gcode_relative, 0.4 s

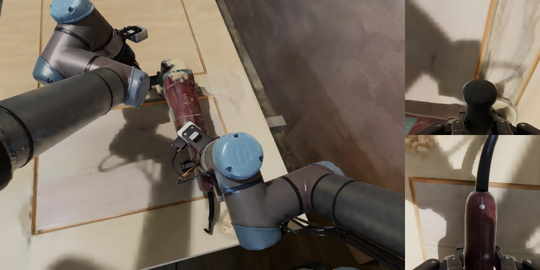R 380 -159 78, 42 -2 -91, -6 100 -5, 40. L 647 -51 101, 7 -46 -88, 99 15 -1, 33. Camera 79 6 753, 48 -23 -85, -25 -96 12

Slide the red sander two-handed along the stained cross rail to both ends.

T1 G91 G1 X0.1 Y-23.1 Z0.3 A0.0 B0.0 C0.0 S0.4
T2 G91 G1 X-0.3 Y-22.6 Z0.5 A0.0 B0.0 C0.0 S0.5
